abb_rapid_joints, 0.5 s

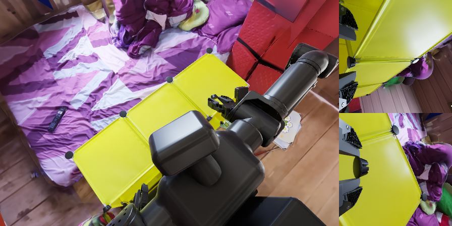R joints 6 -103 90 -148 -43 -64 -73, 209 -366 84, 78 -23 -59, -41 -89 -20, 40. L joints -27 94 -137 -141 80 -58 -16, 129 175 61, 70 -61 -37, -1 -53 85, 55. Camera 27 103 963, 29 -26 -92, -67 -75 0
T_ROB_R: MoveAbsJ [6.5,-102.7,90.2,-148.1,-43.1,-63.6,-72.7], vmax, fine, tool0;
T_ROB_R: g_MoveTo 39.6;
T_ROB_L: MoveAbsJ [-27.4,94.5,-137.1,-140.8,79.6,-58.4,-16.0], vmax, fine, tool0;
T_ROB_L: g_MoveTo 55.2;

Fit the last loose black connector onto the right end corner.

T_ROB_R: MoveAbsJ [9.9,-113.3,97.0,-132.0,-38.6,-64.5,-73.4], vmax, fine, tool0;
T_ROB_R: g_MoveTo 25.1;
T_ROB_L: g_MoveTo 55.8;
